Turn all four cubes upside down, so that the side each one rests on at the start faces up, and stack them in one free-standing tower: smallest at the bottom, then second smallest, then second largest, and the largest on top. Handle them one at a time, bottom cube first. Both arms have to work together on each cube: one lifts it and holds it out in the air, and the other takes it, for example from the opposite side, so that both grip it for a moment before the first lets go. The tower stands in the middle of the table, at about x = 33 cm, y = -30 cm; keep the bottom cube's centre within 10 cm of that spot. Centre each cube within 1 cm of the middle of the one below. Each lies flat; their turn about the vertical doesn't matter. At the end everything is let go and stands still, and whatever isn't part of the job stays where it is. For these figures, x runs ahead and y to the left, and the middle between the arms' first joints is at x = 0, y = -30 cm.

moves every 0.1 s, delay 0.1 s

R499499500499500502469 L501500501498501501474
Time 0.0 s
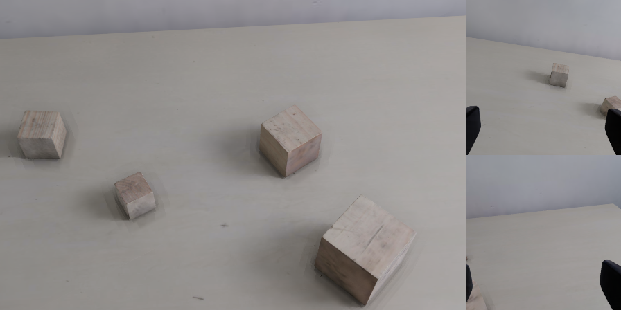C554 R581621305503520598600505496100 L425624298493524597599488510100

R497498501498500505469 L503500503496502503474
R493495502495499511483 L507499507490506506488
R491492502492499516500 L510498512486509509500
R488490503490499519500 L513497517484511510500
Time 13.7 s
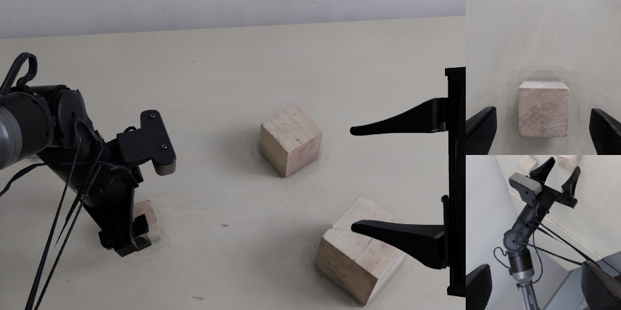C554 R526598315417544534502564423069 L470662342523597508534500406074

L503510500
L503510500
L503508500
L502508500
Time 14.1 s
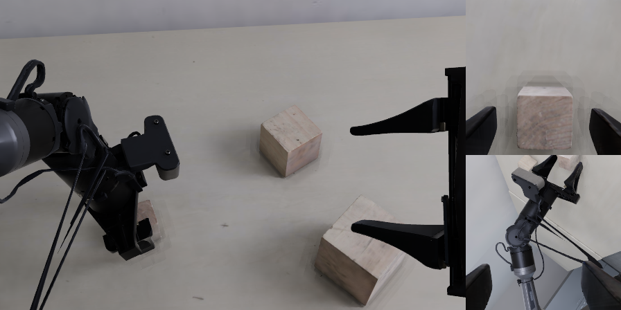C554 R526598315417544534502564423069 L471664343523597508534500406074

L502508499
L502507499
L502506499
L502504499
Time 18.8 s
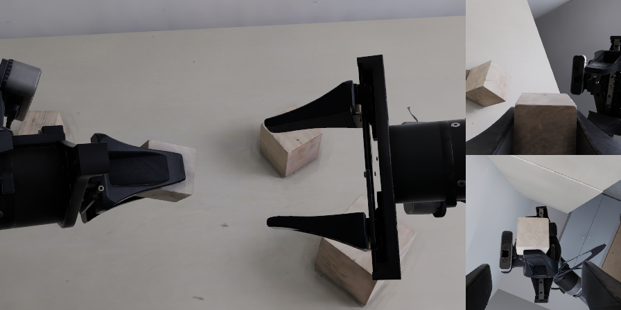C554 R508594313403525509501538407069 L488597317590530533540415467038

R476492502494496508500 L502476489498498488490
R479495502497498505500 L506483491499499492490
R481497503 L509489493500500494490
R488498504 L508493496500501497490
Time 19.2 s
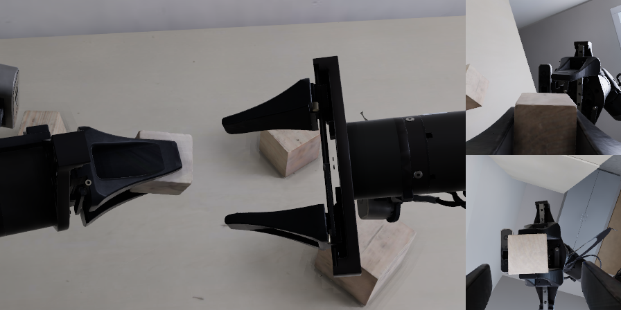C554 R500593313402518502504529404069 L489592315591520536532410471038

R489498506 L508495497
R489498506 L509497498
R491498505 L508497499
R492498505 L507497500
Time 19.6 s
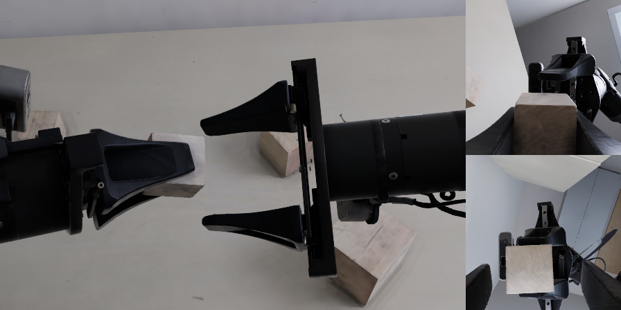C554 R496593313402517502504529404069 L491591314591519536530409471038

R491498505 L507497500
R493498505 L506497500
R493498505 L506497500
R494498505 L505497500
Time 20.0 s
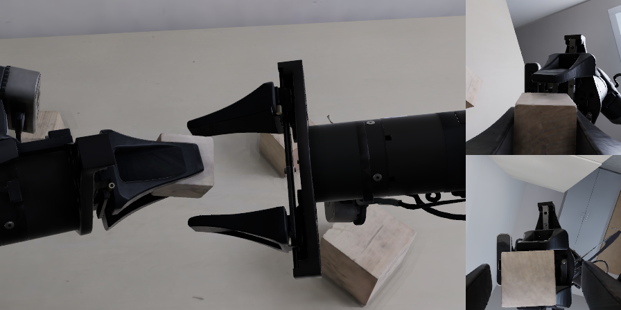C554 R494594313402517502503529404069 L492592314591519536530409472038

R495498505 L504496499
R496497504 L503496499
R497497504 L503496499
R498497504 L502496499
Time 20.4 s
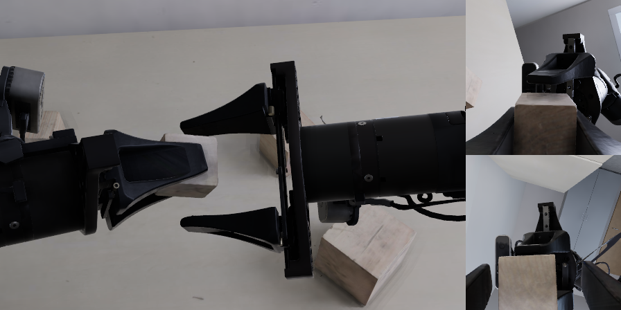C554 R492594313402517502503529404069 L493592314591519536530409472038

R499497504 L502496499
R499497504 L502496499
R499497504 L502496499
R499497503 L501497500
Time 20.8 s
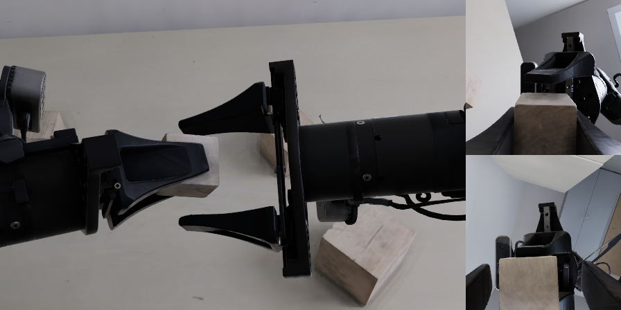C554 R492594313402517502503530405069 L493592314592519536530409471038

R499499502
hold
hold
hold
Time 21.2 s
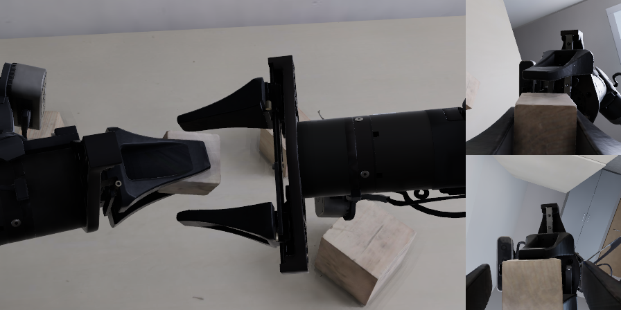C554 R492593314402517503503531405069 L494591314592519536530409470038

hold
R500500500500500500460
R500500500500500500460
R500500500500500500460
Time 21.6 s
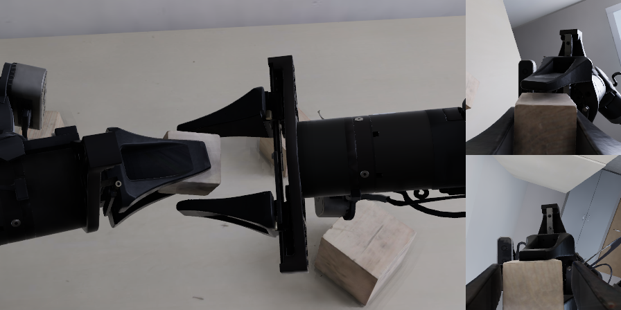C554 R492593314402517503502531405046 L494591314592519535530409470038

R500500499500500499463
R500500499500500499463
R500500499499500500463
hold
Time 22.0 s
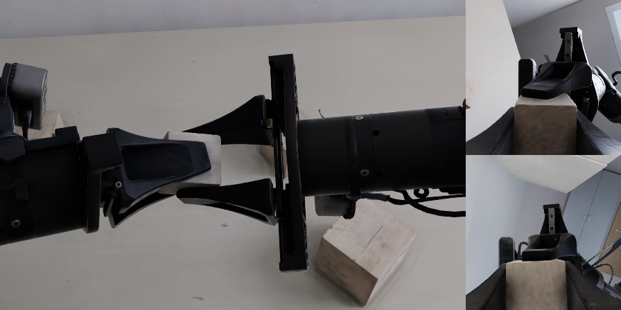C554 R492593314402517503502531405038 L494591314592518535530409470038

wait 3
L500500500500499500540
L500500500500499500540
R503501501 L494499498500499500540
R507501503 L490499496500500500519
R510505504502499497490 L480501494500500502500
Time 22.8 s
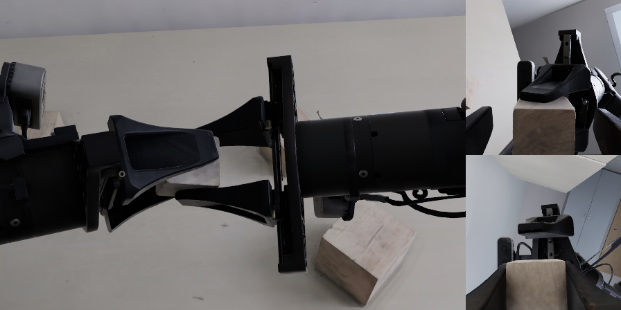C554 R492593314402517503502530405038 L493590314592518536529409470082

R513509504503498495490 L473504493499501504500
R510516503507496489490 L476516502496503511500
R506520502509494485490 L482527512494503516500
R503522502511493483490 L487533522493503520500
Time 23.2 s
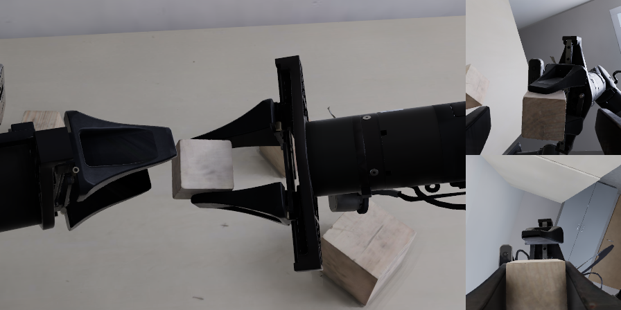C554 R494597315403525502507535407038 L485591315591523535534410471084

R503524502511494483490 L487536527492502521500
R502521503509495486490 L489531523494501517500
R502520503509495487490 L487530523494500517500
R503520504509495487490 L485531525495500518500
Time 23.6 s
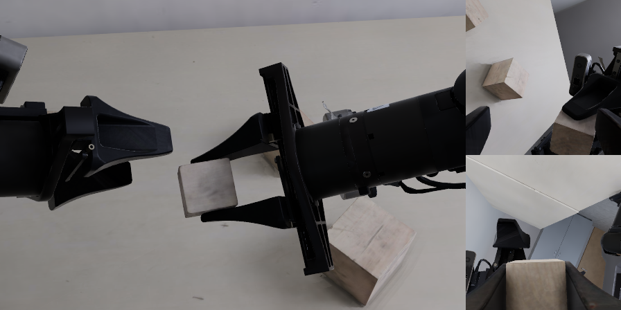C554 R495603315409541498521543412038 L482601323585543530551417477084

R504518505509495488490 L484529525495499517500
R504519505509495488490 L481530526496498517500
R505520506510494487490 L479530528496498517500
R505518506510494488490 L479527527497498516500
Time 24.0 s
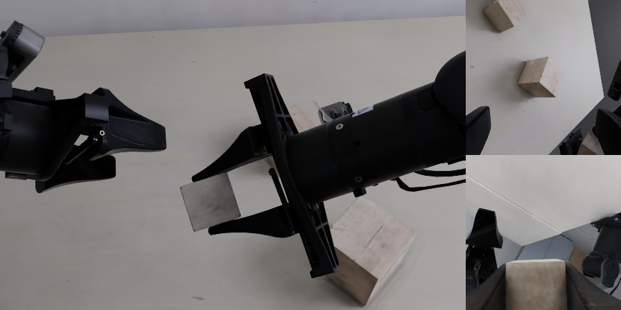C554 R496609315415553497533548419038 L478610331576559527564426481084

R506519507511493488490 L477527528497497517500
R506520507512493488490 L475528529497497517500
R506518507511493489490 L477524525498497515500
R506519508512492488490 L476525526498497515500
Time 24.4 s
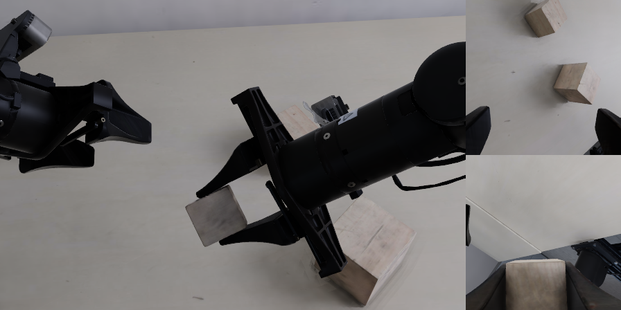C554 R498615316423564496546551427038 L471618339565572524576437485084

R507520509513491487490 L474525527499497516500
R506517508511492490490 L478520523499497513500
R507518510513491489490 L476521524500496514500
R508520511514490488490 L474522526500496515500
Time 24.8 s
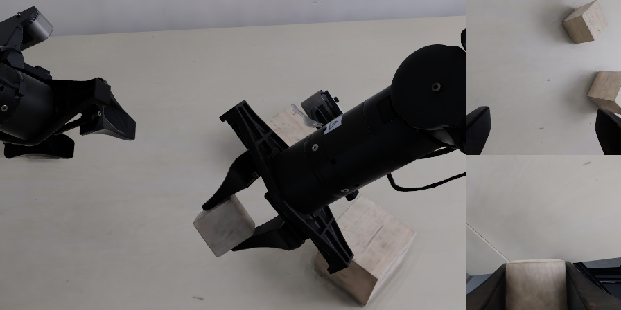C554 R499620318432573497558553438038 L465625347553582523585448487084

R506515510512492491490 L478517521500497512500
R507517511512490490490 L477518521500497512500
R507520513514488489490 L475519523501497513500
R508523514516486487490 L472521526501496514500
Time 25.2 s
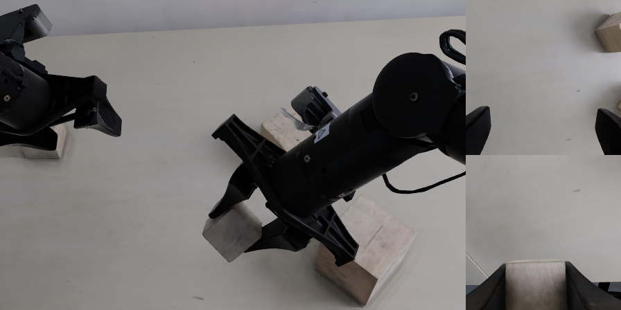C554 R501626320440580500570552451038 L458631353542588523591460490084

R508524516518485486490 L471521527501496515500
R507524517518484487490 L472520526502496514500
R507523517518484487490 L473518524502496513500
R506523518518483488490 L474517523502497512500
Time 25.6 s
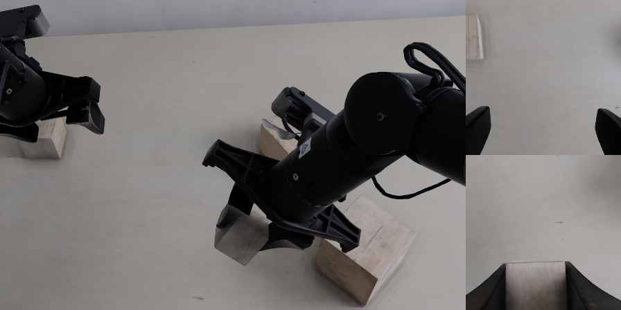C554 R503633323451587505583548472038 L451638360528593523596473492084

R505523517517483488490 L475515522502497512500
R504524517517482488490 L476514520503497511500
R503525516516482488490 L478512519503497510500
R502526516516482488490 L480511518503497509500
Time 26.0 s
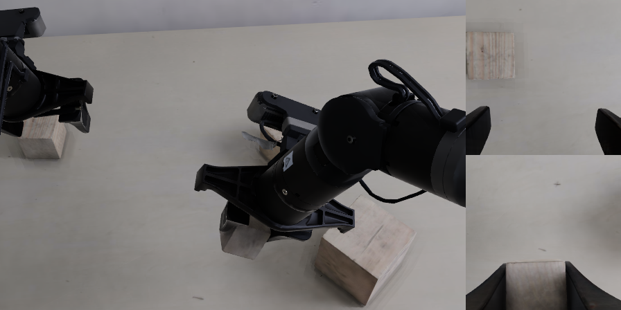C554 R504640328460591513591541497038 L444644366517596523599484494084

R502526516516481488490 L481510517503498508500
R501526515516481489490 L483508514503498507500
R500525515516480489490 L484506513503498507500
R497525514516480490490 L487504511503498506500
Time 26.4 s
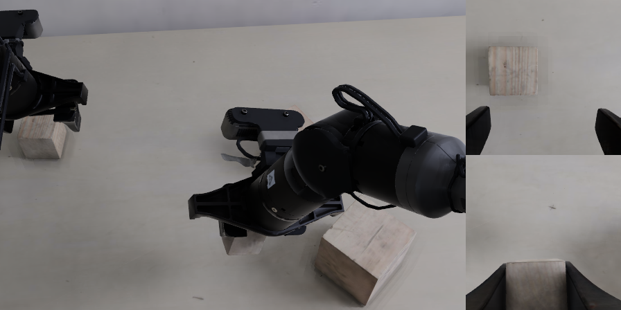C554 R503648333466592521593529521038 L440648370510597524600491495084

R496524514515480490490 L488503510502498505500
R495523513515480490490 L490503509502499504500
R494522512514480491490 L490503508502499504500
R494521510513481492490 L490503508502499505500
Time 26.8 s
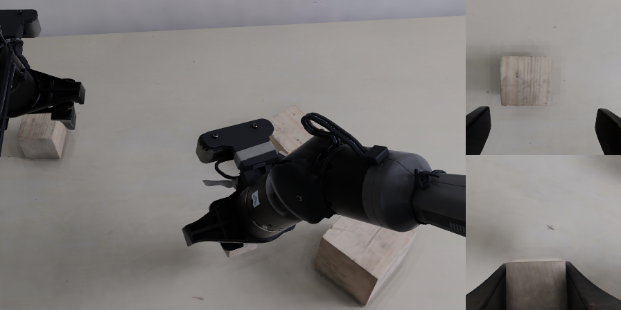C554 R501655336470591529588515544038 L437649372506597524600495496084

R494519508512483493490 L490503508502499505500
R496513506508488495490 L491501507502499504500
R498512504506491496490 L493500505502499502500
R499512503505493497490 L495499504
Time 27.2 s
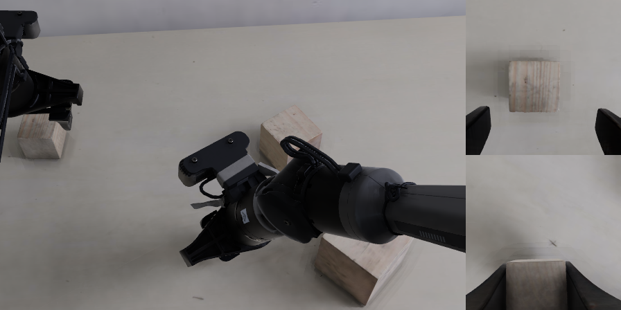C554 R499661338470589534581505558038 L436651373503597524600498496084

R499511503504495498490 L495499503
R501511502502497498490 L496499503
R502510501 L496499503
R502509501 L496499503
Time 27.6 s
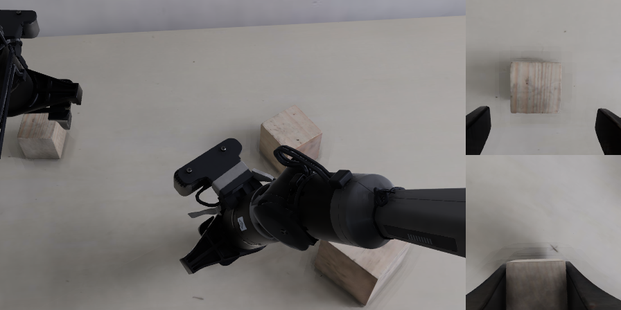C554 R498664339471589535578501562038 L435650374503597525600498496084

R502509500 L497499501
R502509500
R502508500
R502507500
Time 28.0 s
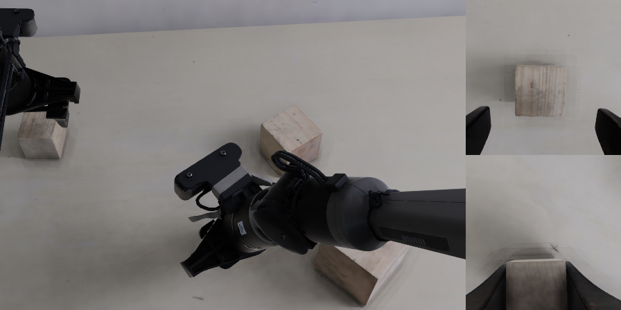C554 R498666339471589535578501562038 L434650374502597526600499497084

R502505500
R502505500
R502505500
R502505499
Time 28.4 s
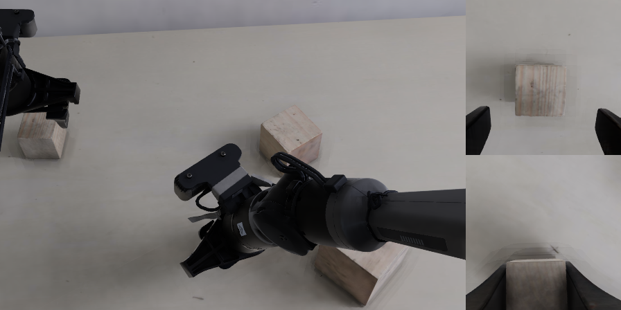C554 R498666339471589535578501562038 L434651374501597526600499497084

R503505499
R503504499
R503504499
R503504499
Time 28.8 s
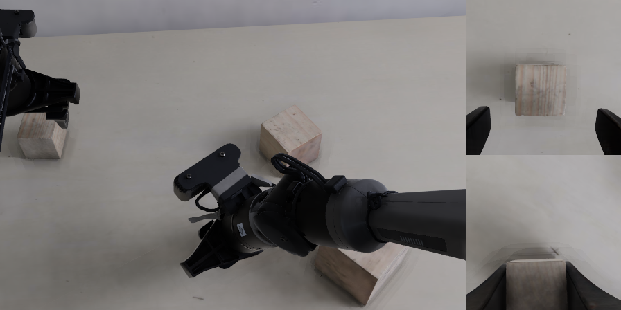C554 R498666340470588536578501563038 L434650374501597526600499497084

R502504498
R502504498
R502504498
R502503498500500499540 L500504502
R502503499500500500540 L500508504
R502503499499500500535 L499515506
R499497501500500501515 L499522508
R498492501 L499525509
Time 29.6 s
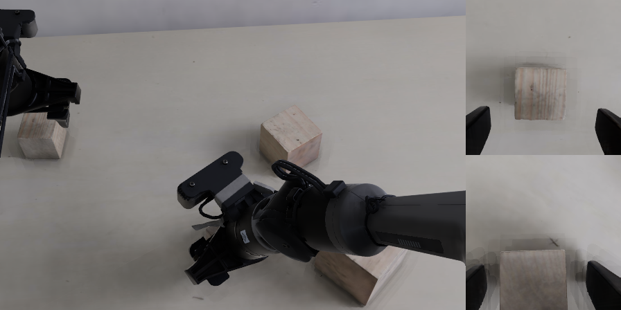C554 R499668338472589535577500563078 L434652375501596527600499497084

R499491500 L499525508
R501487498 L499521508
R502482496 L499519507
R504480495 L500516507
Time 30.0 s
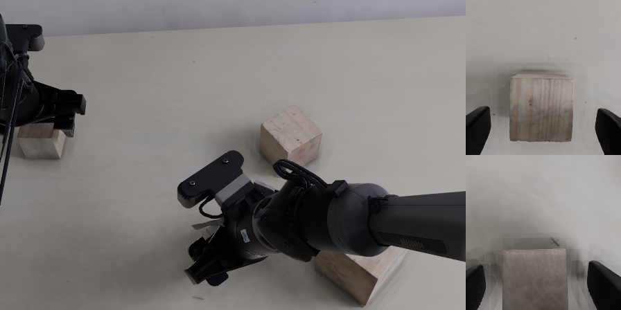C554 R499667338471589535577501563079 L434659377501597526600499497084

R505482495 L500513506
R504487495 L499510505
R504489496 L500508504
R504489496 L499507504
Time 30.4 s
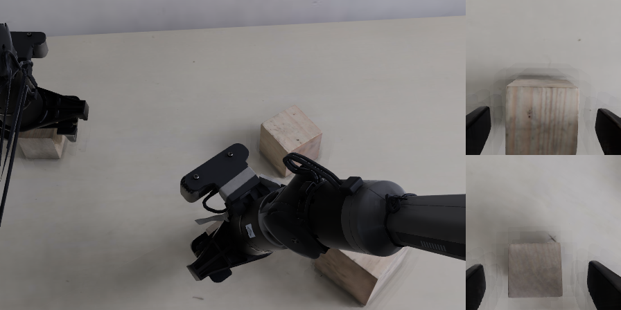C554 R500663337470589536578501563079 L434663378501597526600499497084

R504489496 L499507504
R503489496 L500507504
R503490496 L500506503
R503491497 L500505503
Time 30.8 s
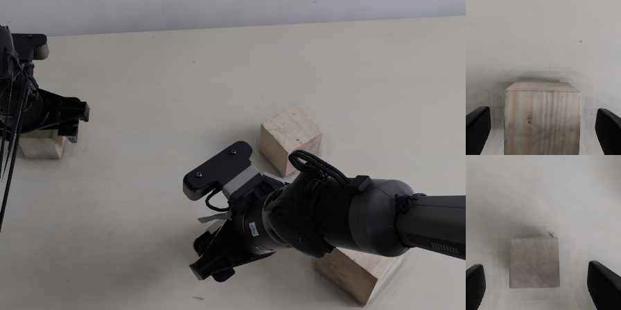C554 R501661336470589536578501563079 L434664378501597526600499497084

R503492497 L500504503
R502493497 L500504503
R502494498 L500503503
R501494498 L500503503
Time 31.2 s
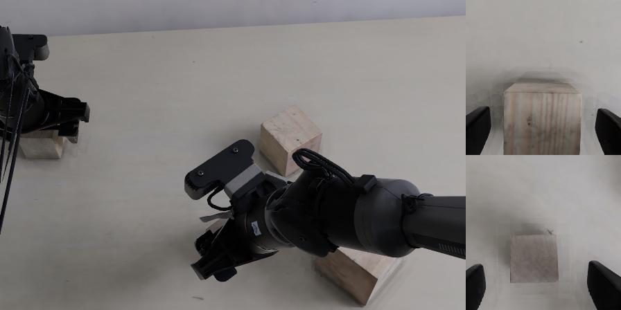C554 R501659336470589536578501563079 L434664378501597526600499497084

R501495498 L500502502
R501495498
R501495498
R501496499
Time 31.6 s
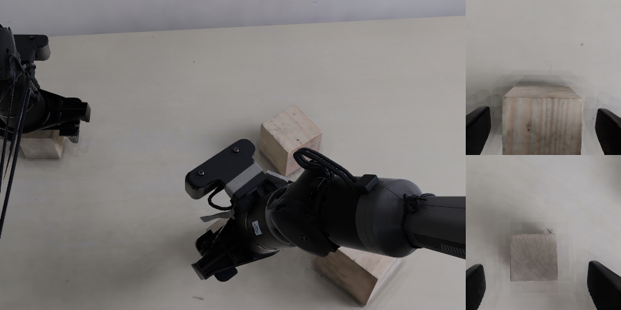C554 R502659336470589535578501563079 L434665379501597526600499497084

R500498499
hold
hold
hold
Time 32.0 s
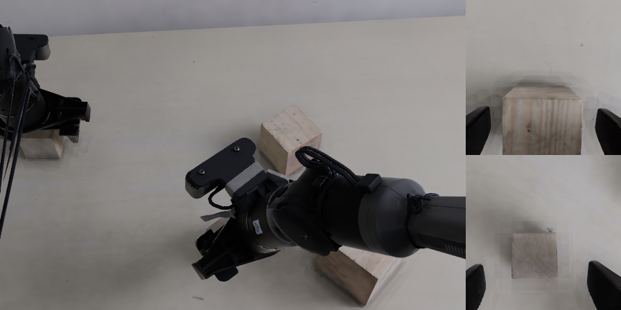C554 R502658335470589535578501563079 L434665379501597526600499497084

hold
L500501499500500500460
L500500499500500500460
L500501500500500500460
L500501500500500500460
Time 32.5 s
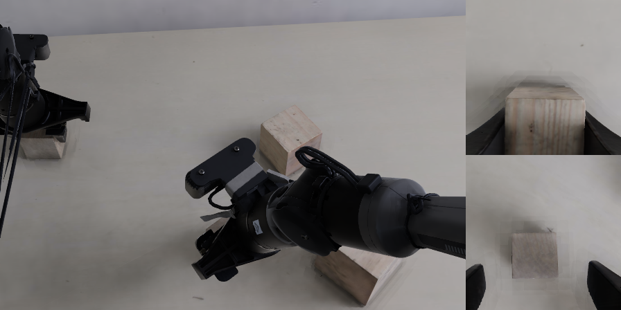C554 R502658335470589535578501563079 L434665379501597526600499497049

L500500499500500500460
L500500500500500500460
L500500500500500500460
R500496499499502500500 L500495500
